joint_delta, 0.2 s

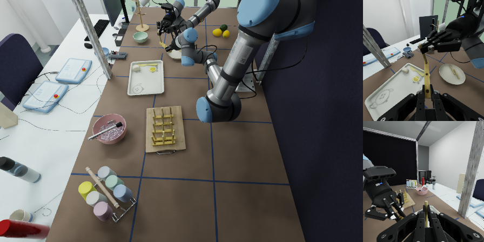R joints 44 -61 84 4 104 25, 564 -96 316, 42 87 -25, 90 -43 0, 8. L joints -29 -127 -99 -131 -90 -26, 494 -23 247, 47 -58 -66, -77 -63 0, 18. Camera 357 1109 1015, 3 -57 -82, -100 -4 -1

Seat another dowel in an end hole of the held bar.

R499501496502500500492 L500500500500500500483
